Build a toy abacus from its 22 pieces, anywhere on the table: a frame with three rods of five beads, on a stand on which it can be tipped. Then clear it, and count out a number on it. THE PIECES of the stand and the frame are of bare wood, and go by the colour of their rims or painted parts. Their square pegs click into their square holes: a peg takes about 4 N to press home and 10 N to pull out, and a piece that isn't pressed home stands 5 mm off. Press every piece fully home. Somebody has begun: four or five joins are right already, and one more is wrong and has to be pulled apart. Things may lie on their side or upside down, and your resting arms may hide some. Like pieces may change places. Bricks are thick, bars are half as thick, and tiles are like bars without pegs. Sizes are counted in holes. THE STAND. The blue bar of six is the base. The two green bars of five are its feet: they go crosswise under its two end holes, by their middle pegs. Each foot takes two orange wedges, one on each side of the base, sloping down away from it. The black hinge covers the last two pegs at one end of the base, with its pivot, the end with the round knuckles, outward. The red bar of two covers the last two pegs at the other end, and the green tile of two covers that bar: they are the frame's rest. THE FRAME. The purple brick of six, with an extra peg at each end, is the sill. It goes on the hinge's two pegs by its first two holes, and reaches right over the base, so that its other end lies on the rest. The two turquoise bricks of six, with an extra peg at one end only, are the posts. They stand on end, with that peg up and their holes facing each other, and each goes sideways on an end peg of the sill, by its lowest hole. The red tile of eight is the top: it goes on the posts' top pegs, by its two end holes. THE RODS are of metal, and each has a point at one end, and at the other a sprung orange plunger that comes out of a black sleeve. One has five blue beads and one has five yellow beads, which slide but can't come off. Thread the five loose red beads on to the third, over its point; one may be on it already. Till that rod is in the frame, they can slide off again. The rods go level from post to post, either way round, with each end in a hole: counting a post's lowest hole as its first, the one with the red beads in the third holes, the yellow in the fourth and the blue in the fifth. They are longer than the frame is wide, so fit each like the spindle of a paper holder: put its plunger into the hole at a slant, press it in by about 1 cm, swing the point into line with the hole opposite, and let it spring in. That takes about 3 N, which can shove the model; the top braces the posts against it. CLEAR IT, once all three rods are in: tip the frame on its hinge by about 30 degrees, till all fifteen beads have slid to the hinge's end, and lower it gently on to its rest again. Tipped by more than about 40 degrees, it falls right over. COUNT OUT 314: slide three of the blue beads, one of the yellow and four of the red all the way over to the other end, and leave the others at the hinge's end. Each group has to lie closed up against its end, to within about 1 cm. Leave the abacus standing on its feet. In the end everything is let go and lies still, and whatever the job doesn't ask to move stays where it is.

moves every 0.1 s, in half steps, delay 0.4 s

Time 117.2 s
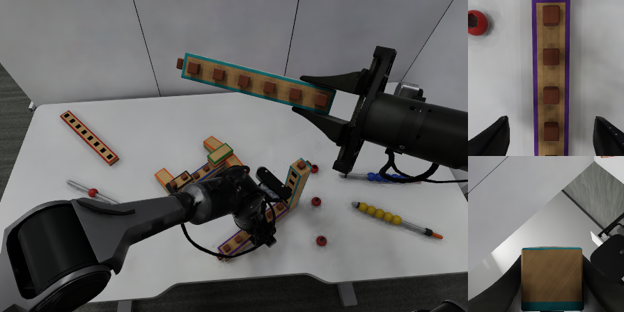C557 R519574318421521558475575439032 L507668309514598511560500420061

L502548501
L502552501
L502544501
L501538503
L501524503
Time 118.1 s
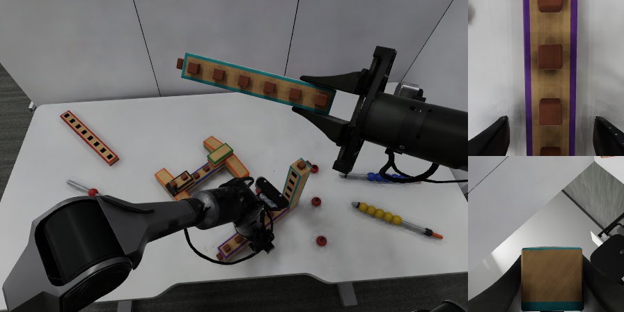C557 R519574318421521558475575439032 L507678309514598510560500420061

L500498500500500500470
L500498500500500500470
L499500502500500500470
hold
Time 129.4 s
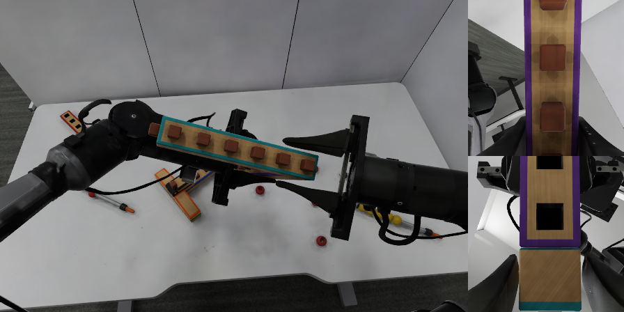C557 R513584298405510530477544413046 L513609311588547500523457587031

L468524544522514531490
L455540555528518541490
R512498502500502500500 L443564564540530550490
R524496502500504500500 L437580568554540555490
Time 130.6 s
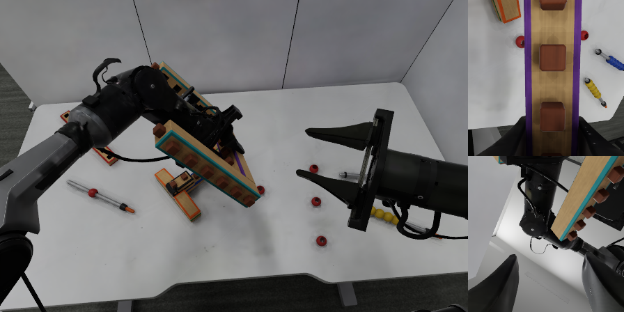C557 R520586302409514538471544415046 L496628330554584505579447531031

R497636567528510431500 L448566547536586546490
R489626560539504430500 L452562544531582543490
R467600546553492434500 L456556537525570537490
R452580537563482437500 L462552536521560532490
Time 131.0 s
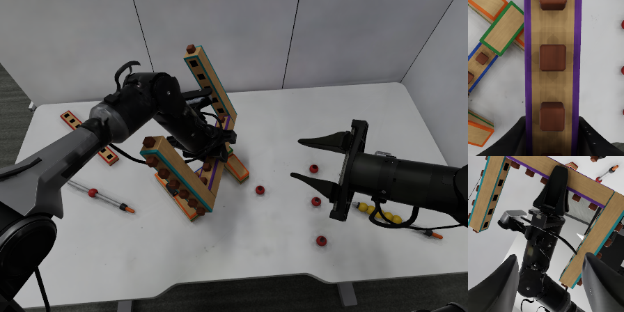C557 R523608314422541548475550417046 L487640336535593507591468476031

R436552519566476448500 L469550531513542521490
R450526506551478467500 L479538520507524513490
R435514493555472476500 L480540514504514509490
R421506476554466482500 L483538509502506505490
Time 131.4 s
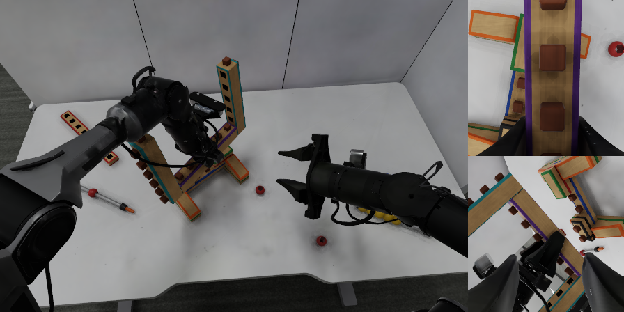C557 R518628323440556558497570429046 L480649342519598510575492434031

R409502462559460485500 L486536508
R417494456551464492500 L487532507
R428490453544466495500 L490528506
R444490457534474496500 L492524502
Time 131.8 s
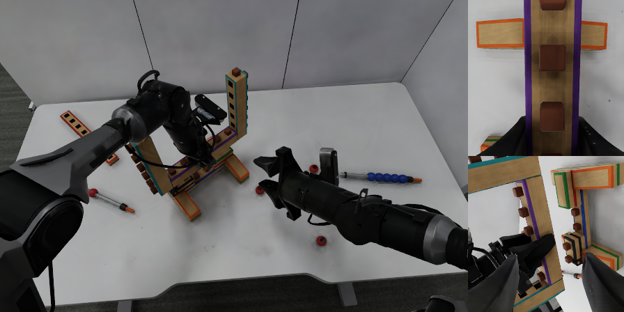C557 R508634323443550565522586454047 L477653345515598512565499424031

R457492462529478498500 L495520502
R475496475520486497500 L495518502
R488498484513490498500 L495516502
R496498491508494498500 L495516502
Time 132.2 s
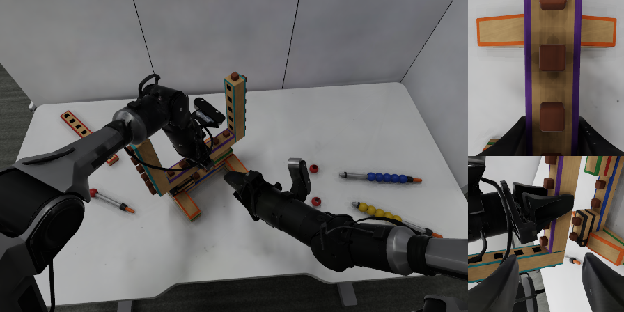C557 R495634317432537563532593481047 L476656345514598512565500424031

R499500493505496498500 L495516502
R500500496 L496514500
R500500496 L496510500
R500500496 L497504501
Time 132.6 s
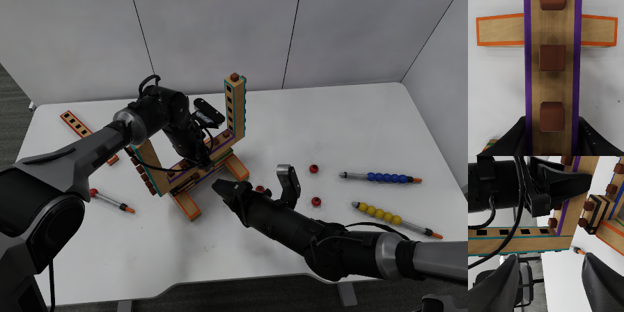C557 R491634314428532561534594490047 L476656345514598512564500424031

hold
hold
hold
hold
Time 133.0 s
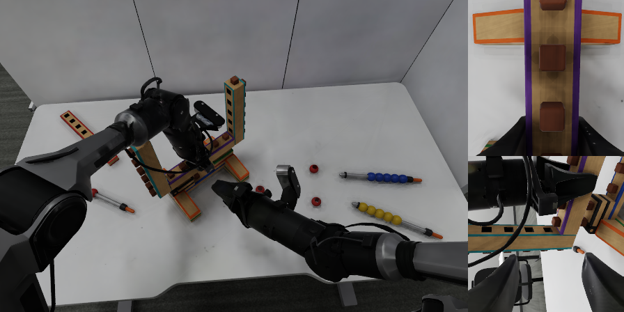C557 R491634313427532561534594492047 L475658345514598511564500423031

L496502503
L494504503
L494508503
L496512503
L499512502
L500512500
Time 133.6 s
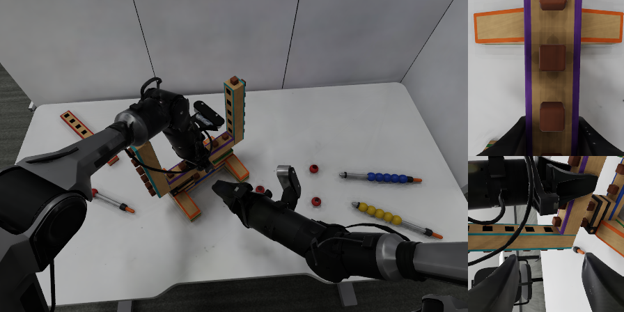C557 R491634313427531561534594493047 L475658345513598512564500423031

L501508498
L501508498
L501506498
L501506498
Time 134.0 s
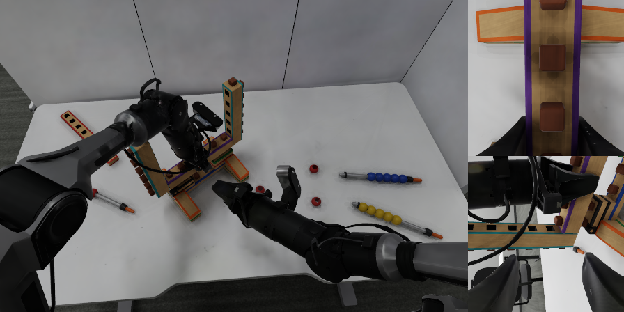C557 R491634313427531561534594493047 L474660346513598512564501423031

L501508498
L500510496
L500512496
L500512496
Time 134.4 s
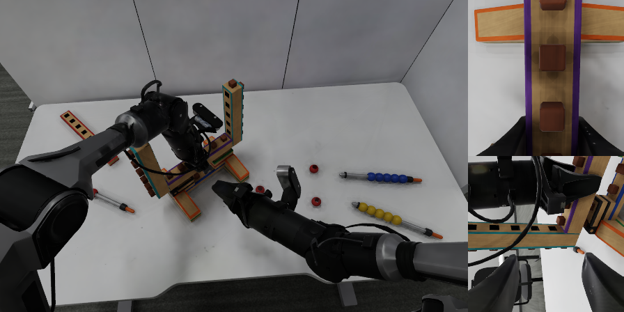C557 R491634313427531561534594493047 L474660346513598512564501423031

L500512496
L500512496
L500512496
L500512496
L500512496
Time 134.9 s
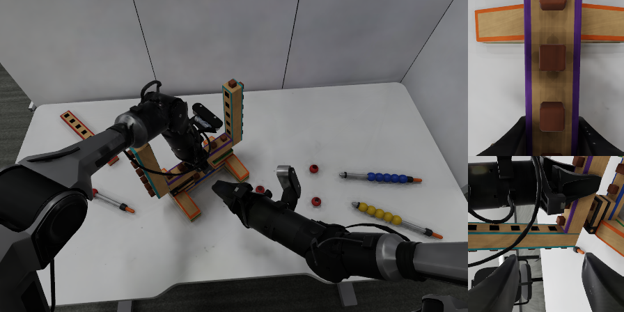C557 R491634313427531561534594493047 L474660346513598512564501423031

L500510496
L500510496
L500510496
L501510494
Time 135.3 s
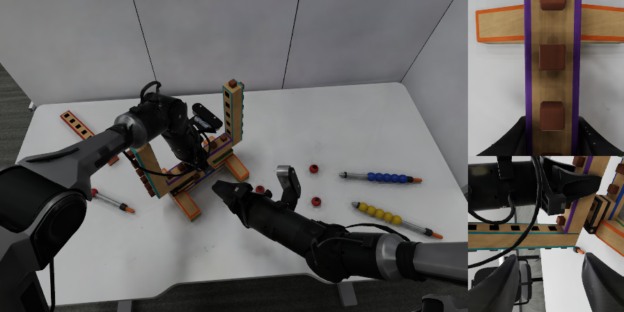C557 R491634313427531561534594493047 L474660346514598513564501423031

L504510493
L499510493
L495510493
L496510495
L497510498
L501510498
L505510498
L502510497
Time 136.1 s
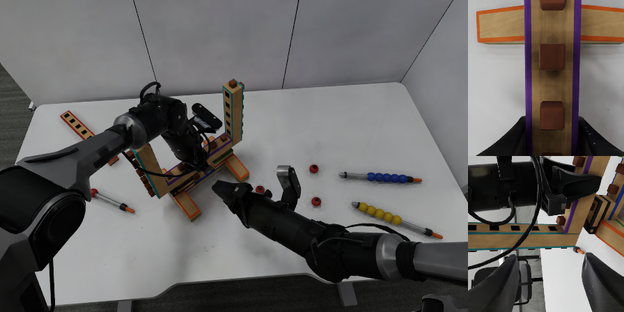C557 R491634313427531561534594493047 L474660346514598514564502423031

L500510496
L500510496
L500510496
L500510496
L500510496
L500510496
L499510497
L499508497
L499508497
L501504498
L501502498
L501500498
L503498499
L501498498
hold
L501500498
L501502498
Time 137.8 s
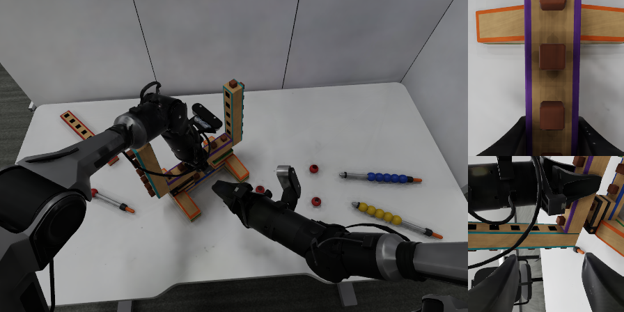C557 R491634313427531561534594493047 L474661346514598513564501423031

L499504497
L499504497
L499506497
L499508497
L499508497
L499508497
L499508497
L499508497
L499506497
L499506497
L499506497
L499506497
L501500498
L502494501
L500488500
L500482500
L513466493501500498490
L524452486504502497490
L519458490
L513464498505500496490
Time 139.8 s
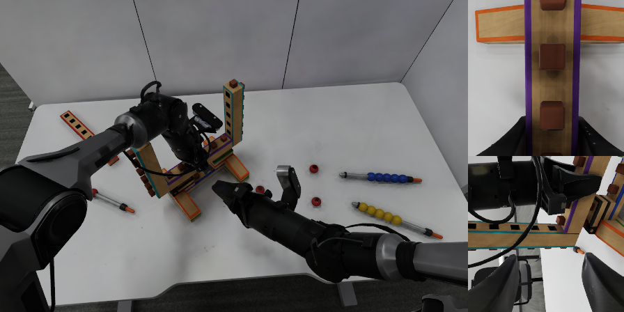C557 R491634313427531561534594493047 L474661346513598513564501423031

L502468508507498495490
L496472511507498495490
L498474512507498495490
L498476512507500495490
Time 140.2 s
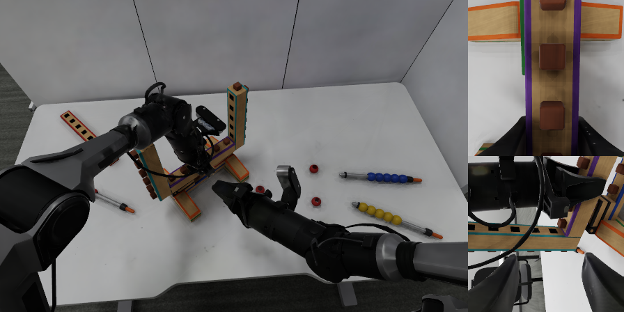C557 R491634313427531561534594493047 L476661344513599510563500423031

L496478511508500498490
L496480511508500498490
L496480511508500498490
L496478511508500498490
L496478511508500498490
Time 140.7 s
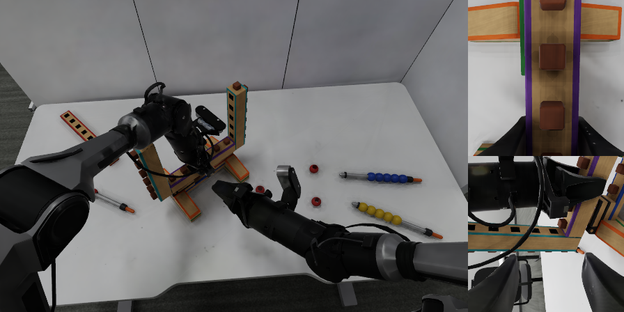C557 R491634313427531561534594493047 L476661344514599510564499423031

L496480511508500498490
L496480511505500498490
L497482510
L499482506
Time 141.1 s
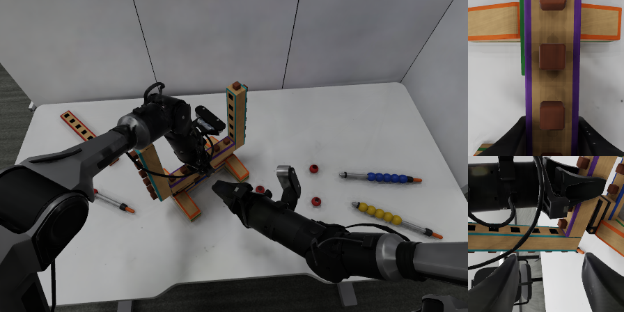C557 R491634313427531561534594493047 L476661344514598510564499423031

L505484503
L506484501
L506486501
L506488501
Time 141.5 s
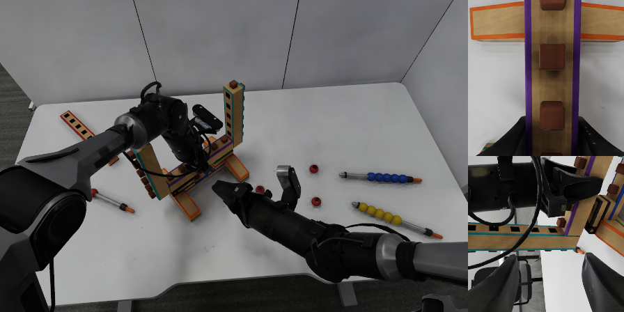C557 R491634313427531561534594493047 L474661345514598512565500424031

L505492498
L504498497
hold
hold
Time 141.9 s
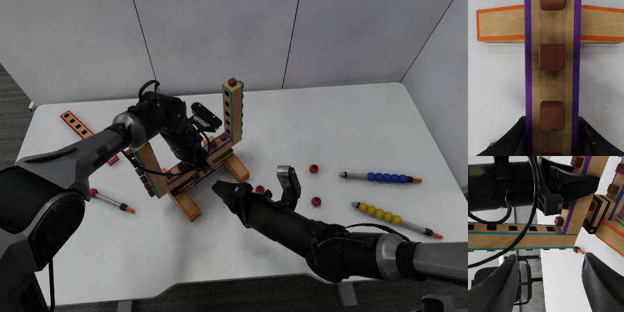C557 R491634313427531561534594493047 L474659346514598513565500424031

hold
hold
L497502501
L497502501503500499490
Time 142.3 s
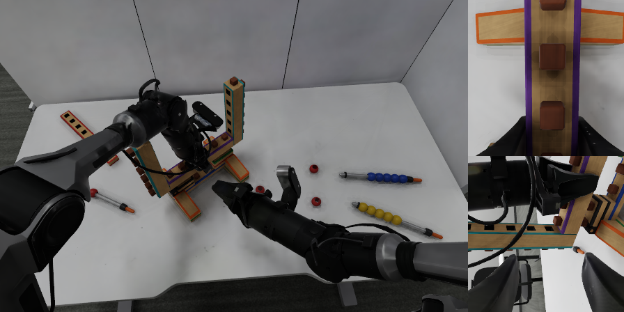C557 R491634313427531561534594493047 L475659346514598513564500423031

L497506501
L497510501
L497512501
L496512500
L496512500
L496514500
L496514500
L496516500
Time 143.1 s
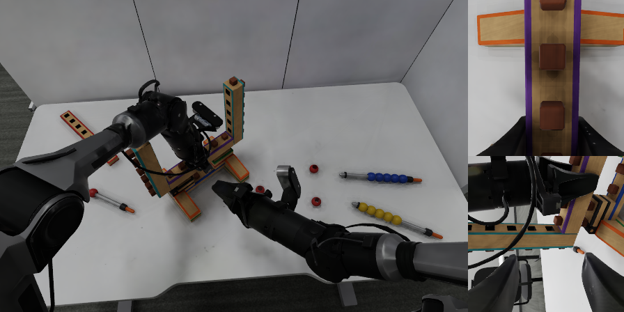C557 R491634313427531561534594493047 L475659346515598514564501423031

L497516498
L495518497
L495518497
L495518497
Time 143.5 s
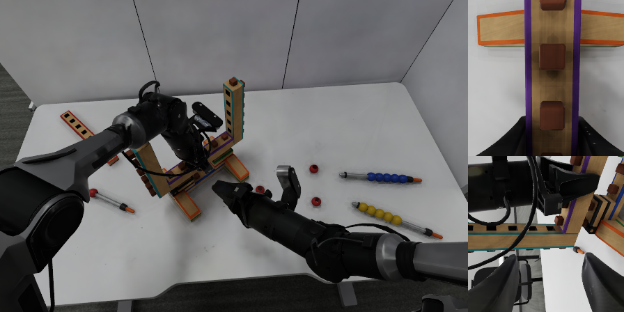C557 R491634313427531561534594493047 L475659346515598514564501423031

L497516498
L497514498
L497512498
L497512498
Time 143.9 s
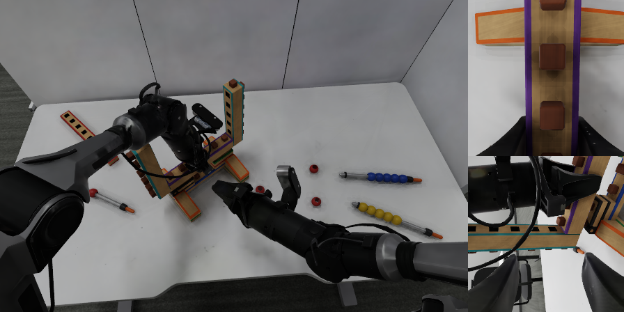C557 R491634313427531561534594493047 L475660346515598514564501423031

L497512498
L497512498
L498508499
L498506499
L499504497
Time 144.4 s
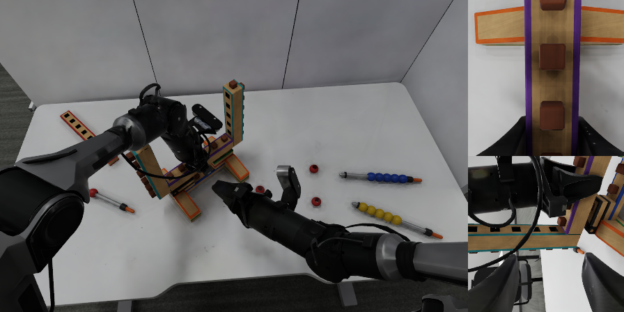C557 R491634313427531561534594493047 L474661346515598514564502423031

L499504497
L499504497
hold
hold
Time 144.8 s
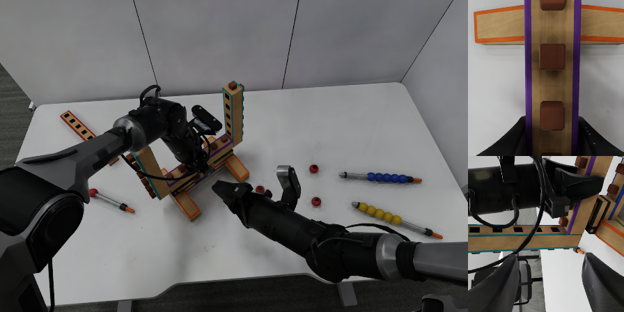C557 R491634313427531561534594493047 L474661346515598515564502423031

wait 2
L498518495494500503490
L496534491490498506490
L488560480482498508490
L484586468475500511490
L483578470478500511490
L485568469481500510490
L489542482490500506490
L497518494496500503490
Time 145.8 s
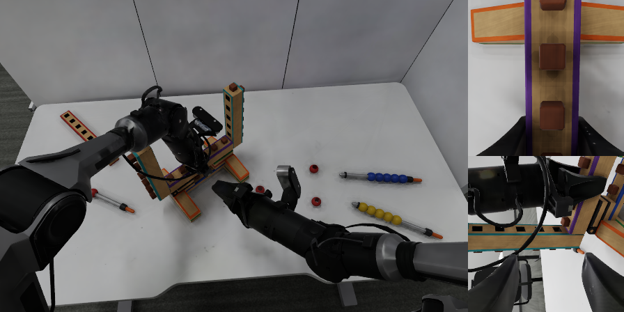C557 R491634313427531561534594493047 L474663346514598513564501423031

L498506499499500502490
L501496503503500499490
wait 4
L499500502500500500516
L499500502500500500516
L499500502500500500514
hold
hold
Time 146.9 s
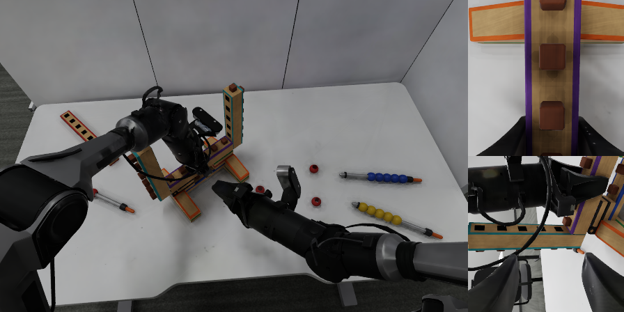C557 R491634313427531561534594493047 L474663346515598513564501423032

hold
hold
L497476496
L497452494
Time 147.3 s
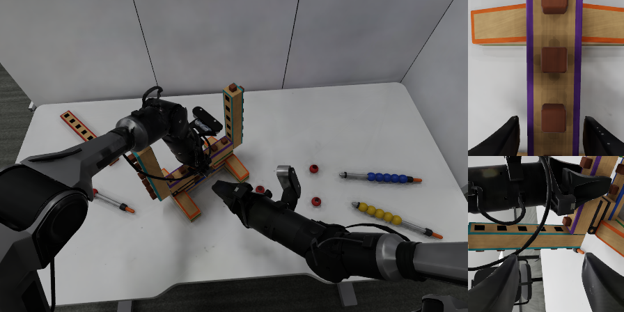C557 R491634313427531561534594493047 L475663346515598514564501423046

L493416508507504499500
L492388526514506499500
L488372562532514500500
L479364589546518500500
L443392606552532518516
L410418610552542534516
L379452604545550551509
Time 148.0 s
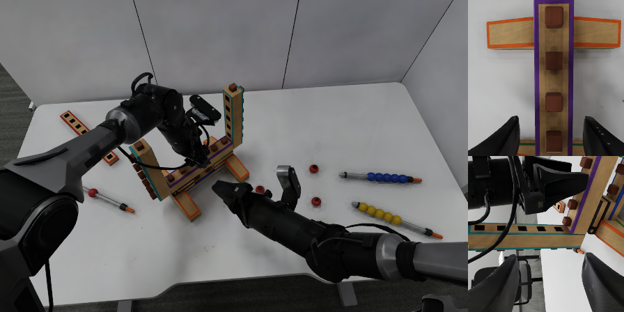C557 R491634313427531561534594493047 L474652348516597516563502422046

L364472598539552561500
L354492583528552569500
L353506573519552573500
L351512561511554575500
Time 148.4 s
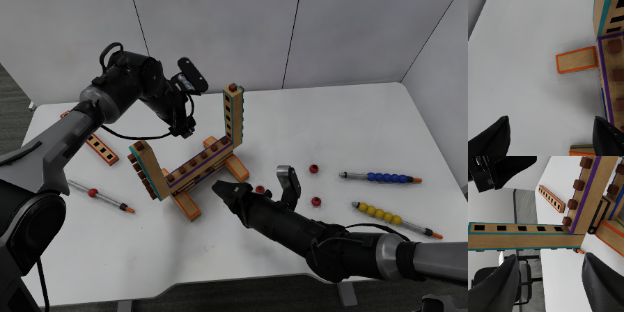C557 R491634313427531561534594493047 L465636364513592537547527416061

L350514553505554576500
L347520543498556577500
L349530532489556576500
L355558513477554574500
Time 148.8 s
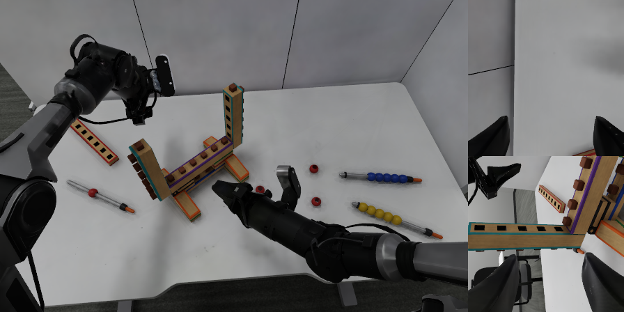C557 R491634313427531561534594493047 L442635376495587549507549413061

L364580497467552571500
L398604477461542554500
L428620464458532538500
L456616464464522523500
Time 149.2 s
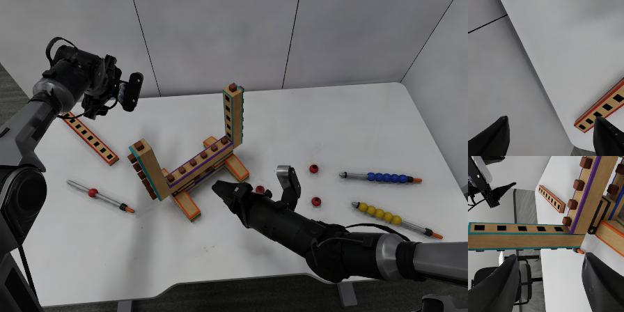C557 R491634313427531561534594493047 L417638382477582552462541417061

L474608469471518516500
L485586482483512509500
L492570491493506505500
L495542497
